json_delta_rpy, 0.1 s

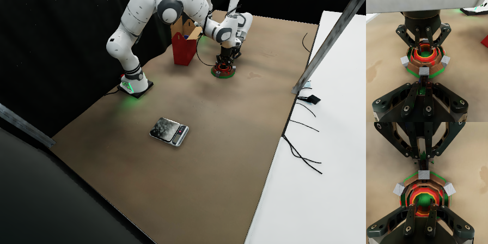R 451 -27 37, 1 0 -100, 100 -7 1, 37. L 459 82 29, -3 -67 -74, -100 6 -2, 15. Camera 811 -1087 771, -37 48 -80, 84 54 -6

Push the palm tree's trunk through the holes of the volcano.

{"right": {"position": {"x": 1.2, "y": 1.3, "z": 3.5}, "grip": 0.86}, "left": {"position": {"x": -0.4, "y": -2.0, "z": 0.0}, "rotation": {"roll": -0.1, "pitch": 0.1, "yaw": -0.1}, "grip": 0.00}}
